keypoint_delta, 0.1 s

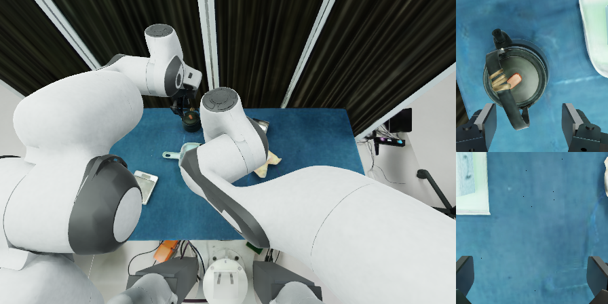R -13 645 243, 0 100 -1, 100 0 -6, 85. L -171 683 484, 0 100 -1, -22 -1 -98, 50. Camera 845, 1 92 39, 100 -1 0

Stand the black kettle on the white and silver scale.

R500500500500500500500501500 L505514516517500494483500506
